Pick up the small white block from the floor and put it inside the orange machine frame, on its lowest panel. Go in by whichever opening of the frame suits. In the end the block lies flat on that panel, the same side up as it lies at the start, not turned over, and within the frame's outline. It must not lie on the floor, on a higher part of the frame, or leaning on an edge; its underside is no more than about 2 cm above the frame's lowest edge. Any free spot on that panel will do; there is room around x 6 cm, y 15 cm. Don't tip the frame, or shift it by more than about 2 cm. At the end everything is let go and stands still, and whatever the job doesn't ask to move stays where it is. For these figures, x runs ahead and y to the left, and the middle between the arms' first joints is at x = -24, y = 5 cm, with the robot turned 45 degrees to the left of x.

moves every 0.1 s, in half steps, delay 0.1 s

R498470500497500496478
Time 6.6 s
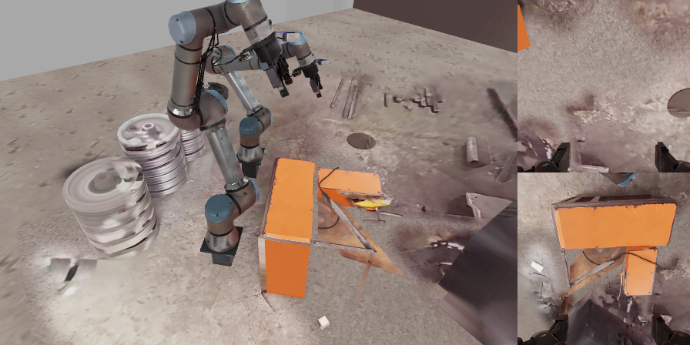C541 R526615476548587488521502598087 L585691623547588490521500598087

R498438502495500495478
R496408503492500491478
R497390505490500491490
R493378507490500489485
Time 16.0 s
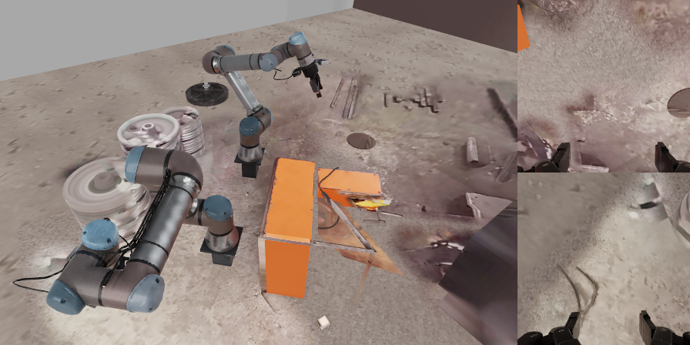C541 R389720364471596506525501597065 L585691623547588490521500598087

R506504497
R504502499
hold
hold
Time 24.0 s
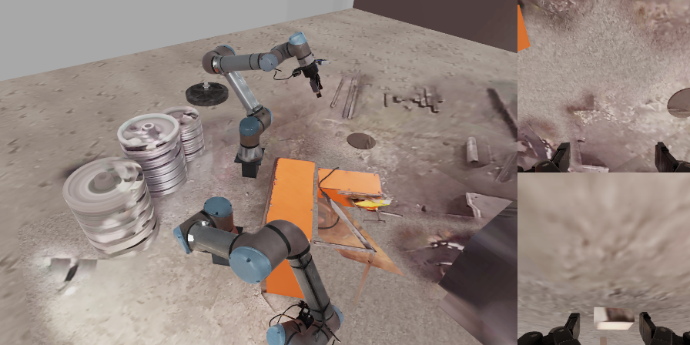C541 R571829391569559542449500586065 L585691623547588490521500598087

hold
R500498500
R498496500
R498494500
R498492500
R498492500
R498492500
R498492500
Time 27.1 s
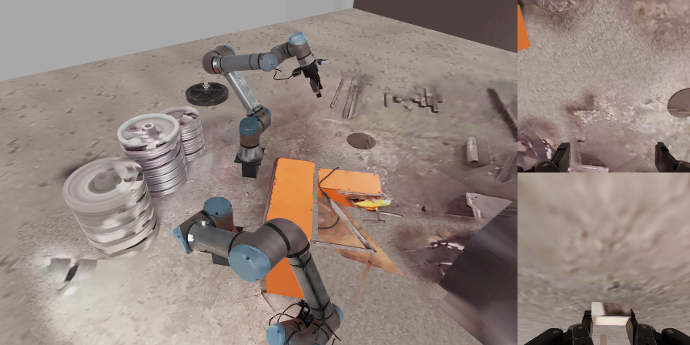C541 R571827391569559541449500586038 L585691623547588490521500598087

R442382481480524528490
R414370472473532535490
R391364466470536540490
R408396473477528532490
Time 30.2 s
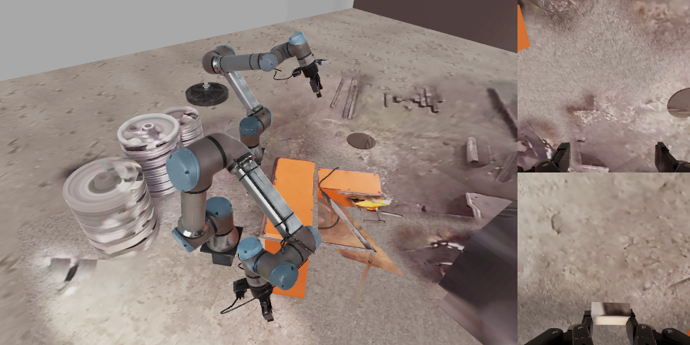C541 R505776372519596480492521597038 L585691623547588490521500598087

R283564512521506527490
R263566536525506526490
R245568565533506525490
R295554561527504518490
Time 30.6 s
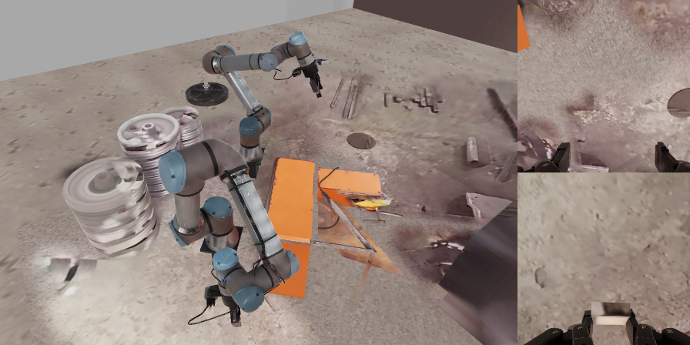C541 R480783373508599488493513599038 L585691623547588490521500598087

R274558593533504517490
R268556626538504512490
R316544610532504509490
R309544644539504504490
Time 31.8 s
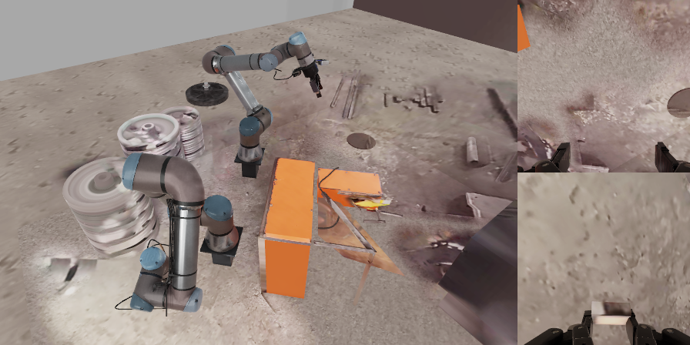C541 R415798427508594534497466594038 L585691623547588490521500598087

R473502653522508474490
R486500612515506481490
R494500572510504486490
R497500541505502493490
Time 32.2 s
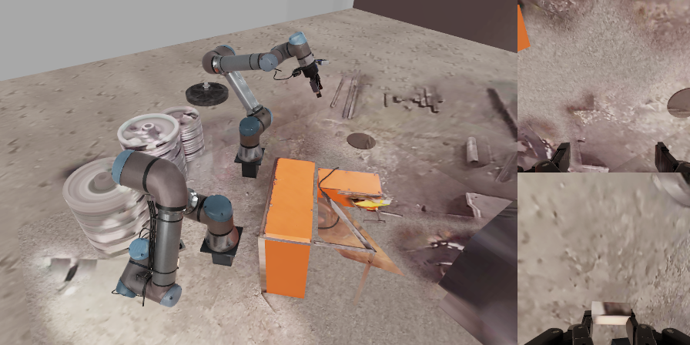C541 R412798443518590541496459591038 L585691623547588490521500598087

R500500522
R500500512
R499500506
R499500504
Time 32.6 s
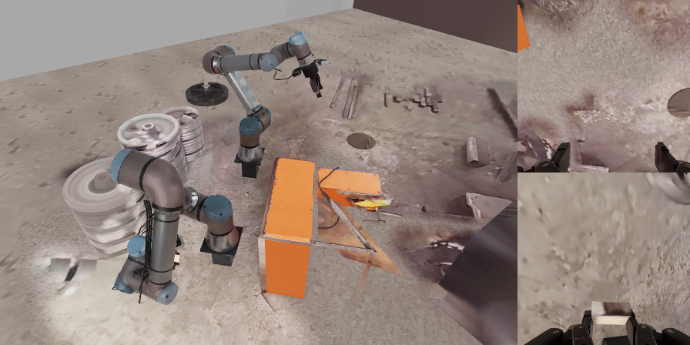C541 R412798446520588542495458591038 L585691623547588490521500598087

hold
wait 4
R495506509
R476518537503496504490
R450536579505492507490
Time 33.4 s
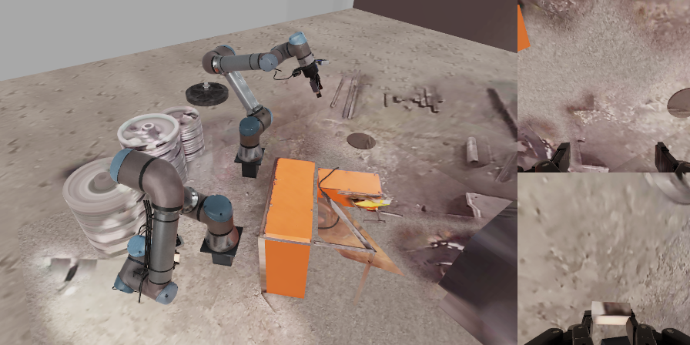C541 R411799447520588542496458590038 L585691623547588490521500598087

R427554634508488511490
R413566693514484512490
R412572750522480512490
R436556708520484509490
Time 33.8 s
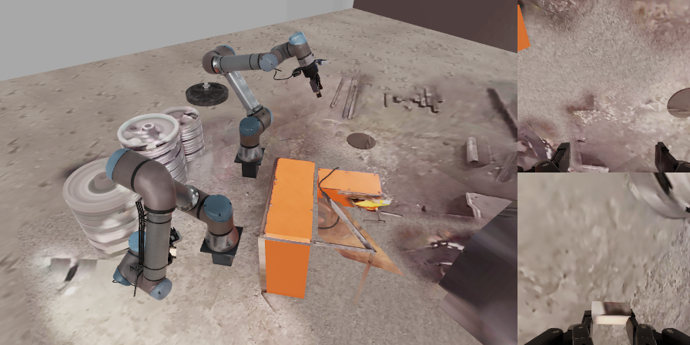C541 R404804461515588546493455589038 L585691623547588490521500598087

R456550743526482508490
R485540772533482503490
R497528722527486502490
R526520751534486496490
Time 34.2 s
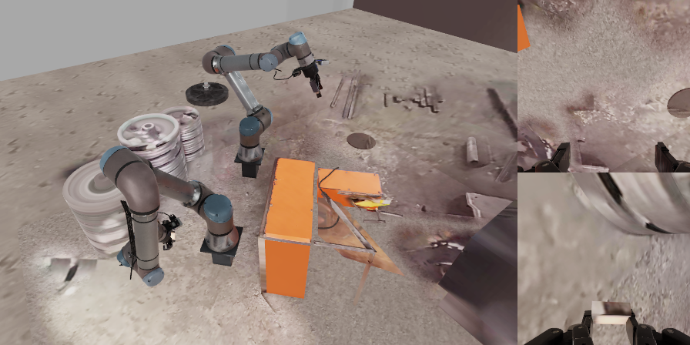C541 R397811490508583556488445583038 L585691623547588490521500598087

R558506762539486489490
R556502710533490490490
R585490717538492485490
R608480705539494481490
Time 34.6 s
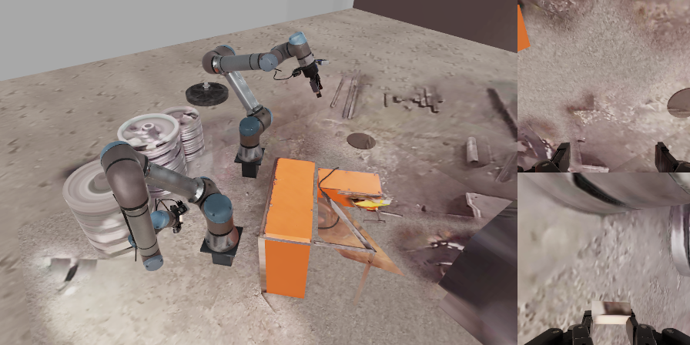C541 R402813523506573569482433572038 L585691623547588490521500598087

R624472696539494477490
R624468670534496476490
R605472628527498479490
R572480581518500485490
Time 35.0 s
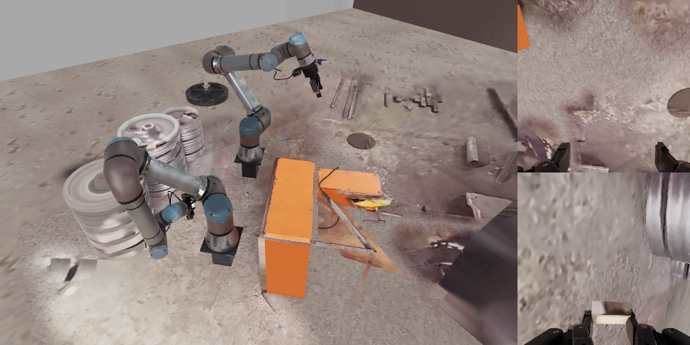C541 R414810543510562578475426562038 L585691623547588490521500598087

R544488547511500492490
R524494522505500495490
R512498510
R505498505
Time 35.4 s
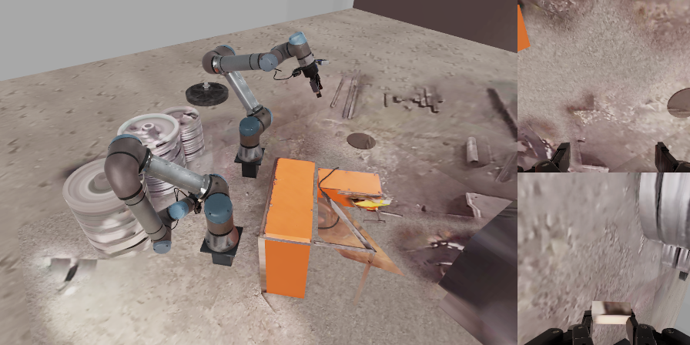C541 R421808551513557582471423558038 L585691623547588490521500598087

hold
hold
hold
hold
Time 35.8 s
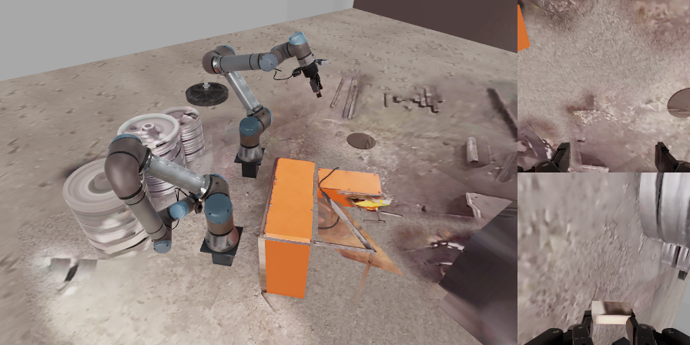C541 R421808551513556582471423557038 L585691623547588490521500598087

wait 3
R508502501500502498490
R536504506496508490490
R579510513492516477490
R633514518484526464490
R683518514473534450490
R727520500464544441490
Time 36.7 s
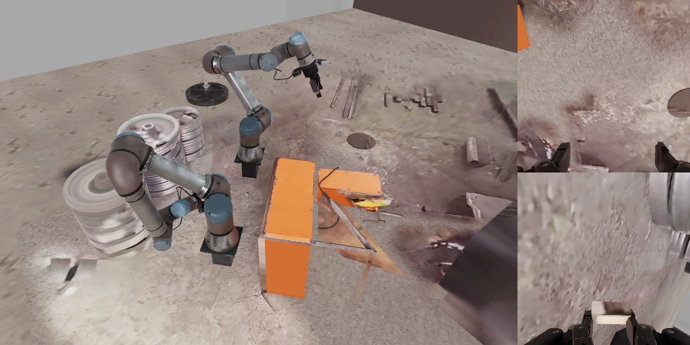C541 R429809553522557579469427561038 L585691623547588490521500598087

R760520479451552435490
R709514475459542448490
R719512449449546450490
R724510422441548453490
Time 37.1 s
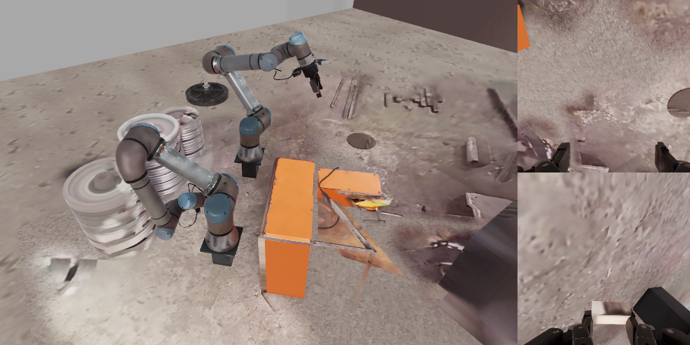C541 R460811551552560560467449580038 L585691623547588490521500598087

R737508389430554455490
R687506404441544465490
R677502381436548470490
R660500368436548478490
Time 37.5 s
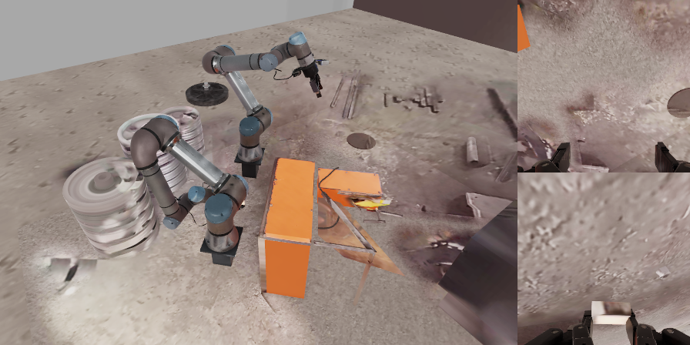C541 R483812542571561535476474594038 L585691623547588490521500598087

R650498353432550483490
R631496352433548489490
R605494365442542494490
R573494394455532497490
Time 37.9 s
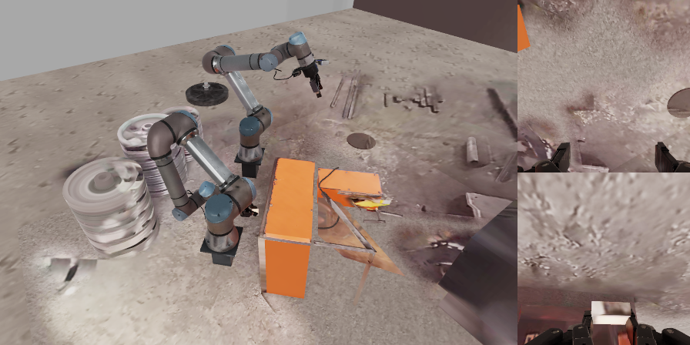C541 R501812526580560504495501600038 L585691623547588490521500598087

R545496430471520499490
R525498457484512499490
R512500478492506499490
R506500489
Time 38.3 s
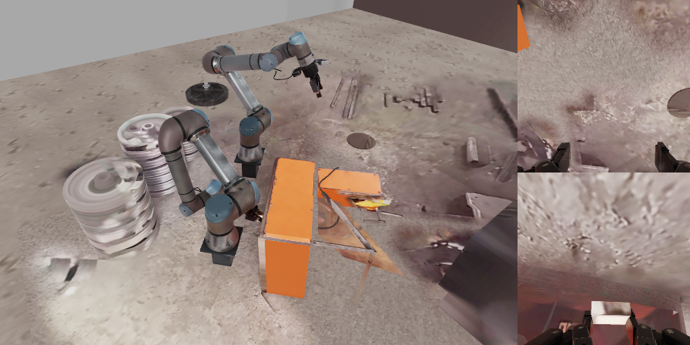C541 R508811516579559486505515599038 L585691623547588490521500598087

R503500493
R501500496
hold
hold
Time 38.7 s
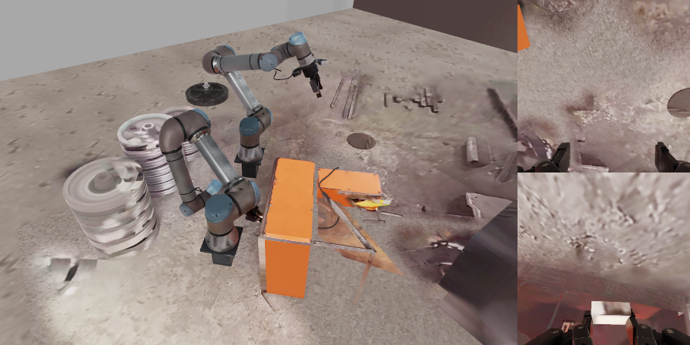C541 R508811515579559485506516598038 L585691623547588490521500598087

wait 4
R509504494506504499490
R518508489510508498490
R527514481516512497490
R529514479516512497490
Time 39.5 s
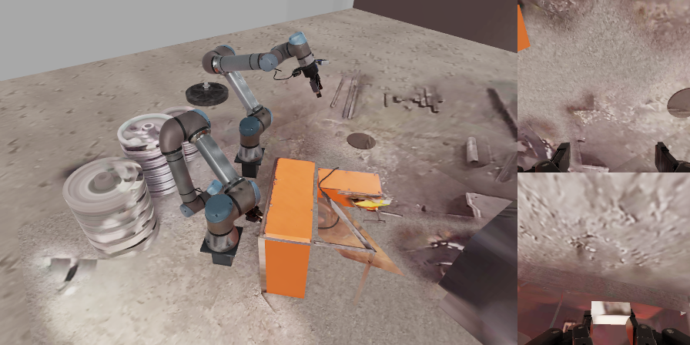C541 R510812514580559485508514599038 L585691623547588490521500598087

R531516477518514497490
R533516476520514497490
R534518474522516496490
R533516476520514497490
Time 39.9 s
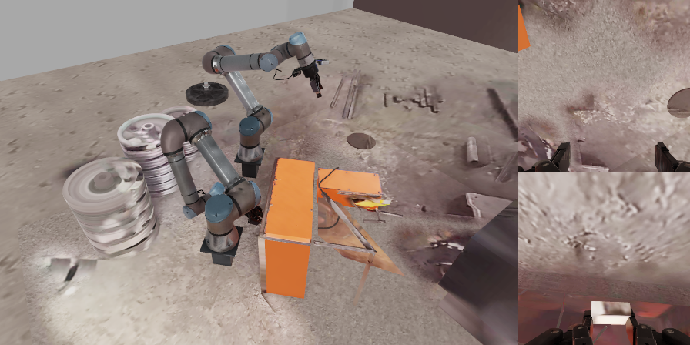C541 R513813512579559485513508599038 L585691623547588490521500598087

R532514474515510495490
R532512472510506496490
R533512468506504497490
R533512466
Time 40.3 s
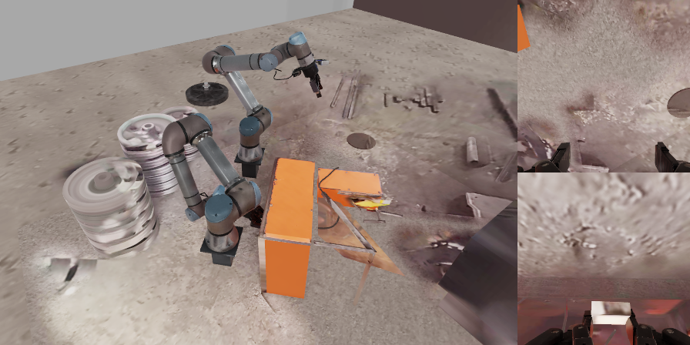C541 R516815509580559485518501598038 L585691623547588490521500598087

R532512464
R534512464500500498490
R529510469
R534510472
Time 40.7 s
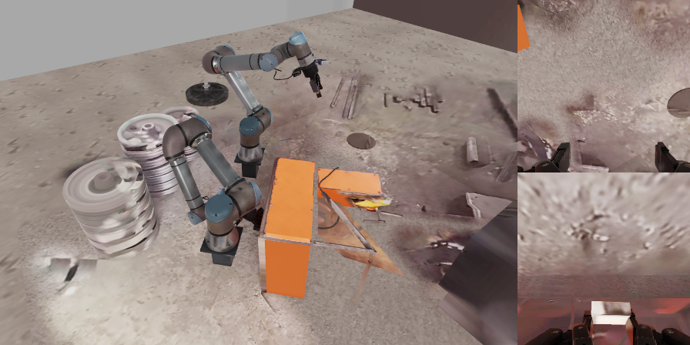C541 R520817505580558485518500598038 L585691623547588490521500598087

R536508476499500496490
R539508477
R539508479
R535508482
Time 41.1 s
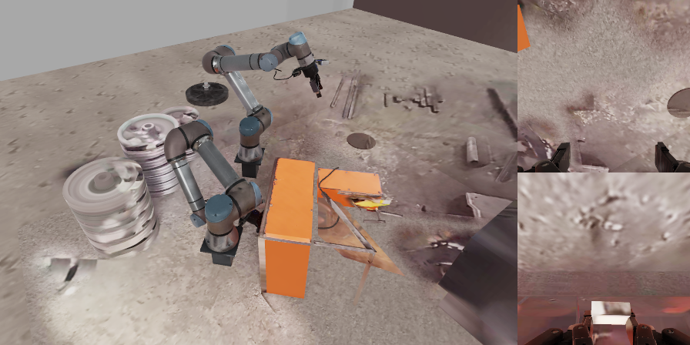C541 R524818502581557485518500598038 L585691623547588490521500598087

R532510483499500496490
R528512483
R524512484
R520514486
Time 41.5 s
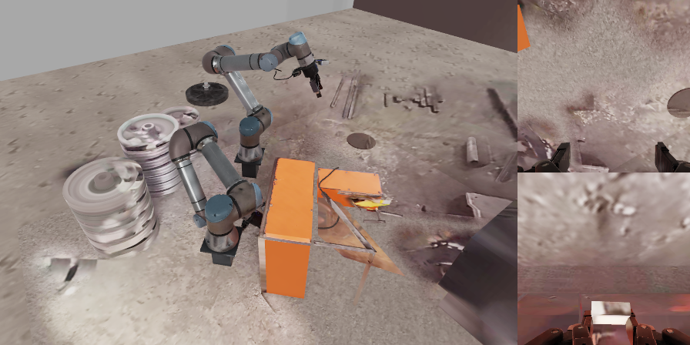C541 R528819499582556485518500598038 L585691623547588490521500598087

R518514489500500498490
R516514489
R513512492
R509512492
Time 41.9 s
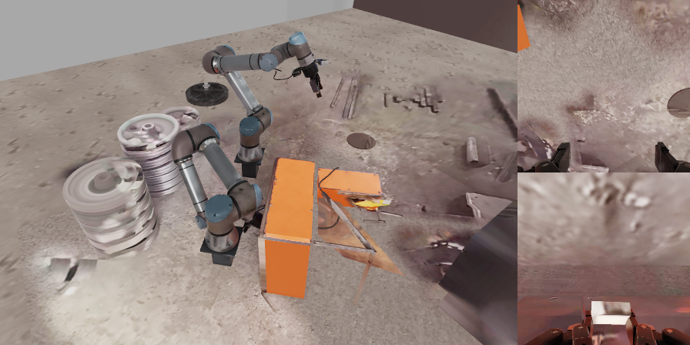C541 R531820498582555484518500598038 L585691623547588490521500598087

R507512493
R505512493
R503514495
R503512495
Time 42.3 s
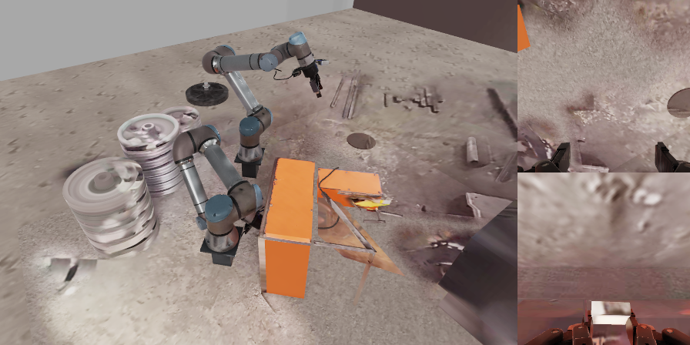C541 R532822497582555484518501598038 L585691623547588490521500598087

R503512495
R501512496
R501512496
R502510498
